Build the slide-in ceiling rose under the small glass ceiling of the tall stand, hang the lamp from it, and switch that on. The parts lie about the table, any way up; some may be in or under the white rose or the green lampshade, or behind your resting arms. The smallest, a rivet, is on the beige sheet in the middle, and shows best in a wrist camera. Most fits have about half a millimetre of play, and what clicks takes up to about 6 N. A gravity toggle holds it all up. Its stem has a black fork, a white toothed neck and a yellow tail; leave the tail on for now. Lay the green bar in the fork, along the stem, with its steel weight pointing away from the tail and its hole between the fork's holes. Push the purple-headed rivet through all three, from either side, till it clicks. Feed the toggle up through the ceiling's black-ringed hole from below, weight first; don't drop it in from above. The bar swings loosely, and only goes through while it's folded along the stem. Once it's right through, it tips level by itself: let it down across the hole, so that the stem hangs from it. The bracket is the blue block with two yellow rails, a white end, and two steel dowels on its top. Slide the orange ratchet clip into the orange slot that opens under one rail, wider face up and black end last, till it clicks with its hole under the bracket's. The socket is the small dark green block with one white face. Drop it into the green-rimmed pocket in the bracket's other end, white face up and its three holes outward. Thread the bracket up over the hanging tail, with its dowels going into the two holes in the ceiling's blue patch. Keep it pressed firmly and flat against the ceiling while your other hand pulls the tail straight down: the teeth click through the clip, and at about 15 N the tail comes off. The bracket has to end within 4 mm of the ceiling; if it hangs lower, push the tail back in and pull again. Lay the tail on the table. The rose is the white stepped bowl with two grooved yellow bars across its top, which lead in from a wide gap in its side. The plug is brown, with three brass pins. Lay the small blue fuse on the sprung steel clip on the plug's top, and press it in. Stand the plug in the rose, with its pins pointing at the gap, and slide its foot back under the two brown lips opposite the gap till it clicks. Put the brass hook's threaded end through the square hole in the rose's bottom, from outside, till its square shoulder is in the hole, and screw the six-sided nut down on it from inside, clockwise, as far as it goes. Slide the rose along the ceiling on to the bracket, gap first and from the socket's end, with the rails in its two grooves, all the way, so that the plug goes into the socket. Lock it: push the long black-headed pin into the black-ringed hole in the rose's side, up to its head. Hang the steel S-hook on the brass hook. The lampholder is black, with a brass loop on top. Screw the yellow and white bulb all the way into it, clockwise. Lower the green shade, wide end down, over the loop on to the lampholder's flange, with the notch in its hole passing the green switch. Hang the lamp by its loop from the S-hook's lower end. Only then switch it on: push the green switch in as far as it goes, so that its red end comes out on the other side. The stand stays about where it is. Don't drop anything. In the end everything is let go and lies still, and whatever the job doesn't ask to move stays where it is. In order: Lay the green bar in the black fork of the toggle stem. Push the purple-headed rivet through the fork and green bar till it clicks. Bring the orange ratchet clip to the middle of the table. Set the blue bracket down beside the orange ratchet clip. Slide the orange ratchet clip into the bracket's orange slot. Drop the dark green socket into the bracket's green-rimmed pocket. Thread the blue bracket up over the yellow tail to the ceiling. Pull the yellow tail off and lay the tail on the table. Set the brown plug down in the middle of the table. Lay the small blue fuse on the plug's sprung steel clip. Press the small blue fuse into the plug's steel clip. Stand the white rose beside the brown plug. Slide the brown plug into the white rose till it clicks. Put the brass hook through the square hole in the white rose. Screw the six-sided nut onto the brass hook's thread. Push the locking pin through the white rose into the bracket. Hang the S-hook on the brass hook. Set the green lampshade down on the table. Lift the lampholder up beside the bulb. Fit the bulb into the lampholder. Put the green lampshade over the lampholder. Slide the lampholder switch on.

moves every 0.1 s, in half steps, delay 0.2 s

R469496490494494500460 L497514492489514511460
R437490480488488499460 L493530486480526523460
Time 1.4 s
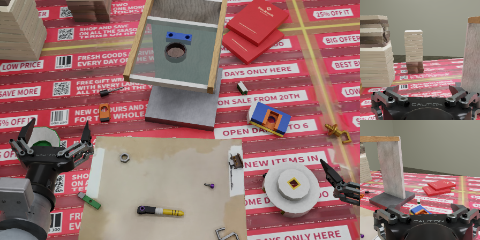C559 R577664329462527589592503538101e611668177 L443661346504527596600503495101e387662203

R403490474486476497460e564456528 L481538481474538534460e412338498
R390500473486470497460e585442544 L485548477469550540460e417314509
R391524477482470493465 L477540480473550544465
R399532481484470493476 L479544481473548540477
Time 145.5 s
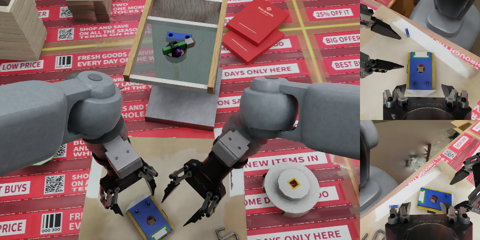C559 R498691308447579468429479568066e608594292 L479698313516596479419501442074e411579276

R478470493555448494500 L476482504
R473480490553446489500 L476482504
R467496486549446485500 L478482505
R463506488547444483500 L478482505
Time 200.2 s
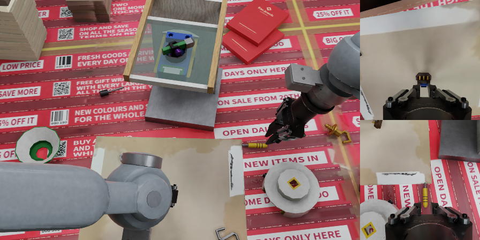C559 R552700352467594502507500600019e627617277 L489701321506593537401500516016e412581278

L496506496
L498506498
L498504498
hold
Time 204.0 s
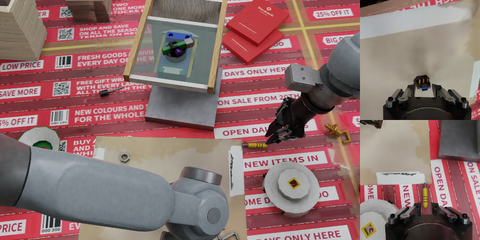C559 R552700352467594502507500600019e627617277 L489704322478588542406470515035e432584289

L500500502500500500490
L500500502500500500490
L500500500500500500490
L500500500500500500495
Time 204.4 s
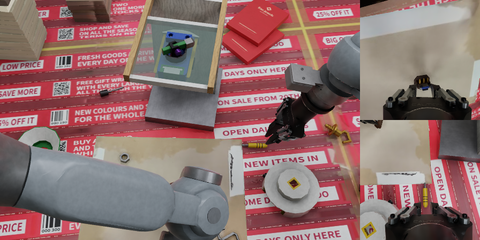C559 R552700352467594502507500600019e627617277 L489704322478588542406470516029e432584289

L502500500500500500495
L502500500500500500495
L500500500500500500505
hold
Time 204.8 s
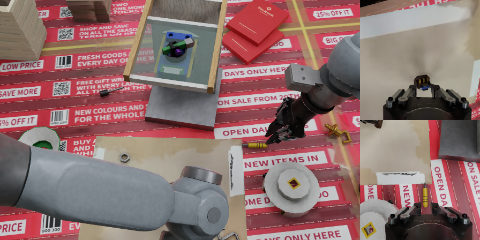C559 R552700352467594502507500600019e627617277 L489704322478588542406470516029e432584289

hold
L500500500500500500514
L500500500500500500509
L500500500500500500506
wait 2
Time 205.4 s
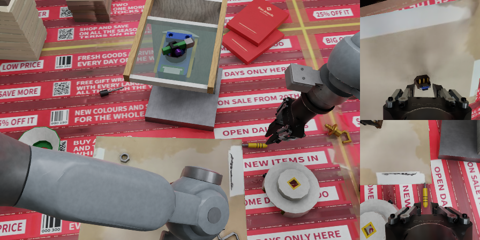C559 R552700352467594502507500600019e627617277 L489704322478588542406470516037e432584289

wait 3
L502488494498500496500
L505474490499500492500
L504474498497500480500
L502484502494502468500
L493486510494502464500
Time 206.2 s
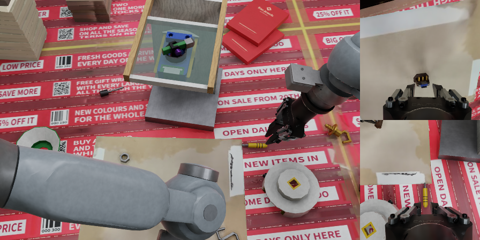C559 R552700352467594502507500600019e627617277 L490701321485590540404477516038e425583285

L493484508494502466500
L496492504495500480500
L496498502e479512489
hold
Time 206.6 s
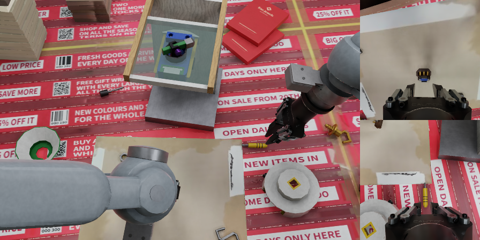C559 R552700352467594502507500600019e627617277 L489698323506593537402499517038e410584277

hold
hold
hold
L498508498500500500478
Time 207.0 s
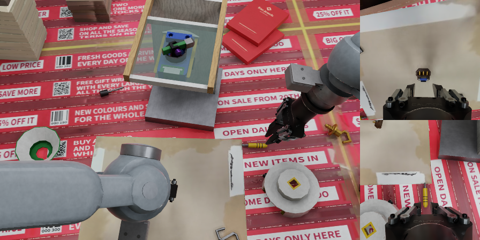C559 R552700352467594502507500600019e627617277 L489698323506593537402500518038e408585276

L498518494500500500478
L498518494500500500484
L500514494
L502508496
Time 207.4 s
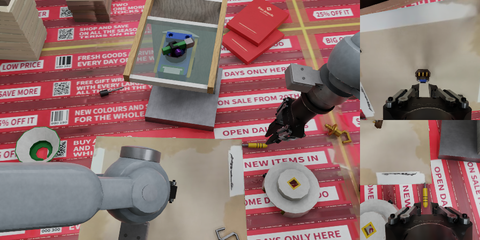C559 R552700352467594502507500600019e627617277 L489700322506593537402499517017e408586277

L500510496
L500508496
L500508494
L500506494498500502500
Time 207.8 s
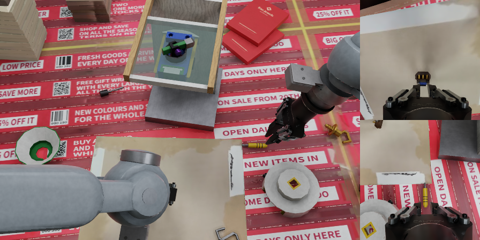C559 R552700352467594502507500600019e627617277 L489702322506593537402499517016e408587277

L499508492
L499508490
L499508490
L499508490
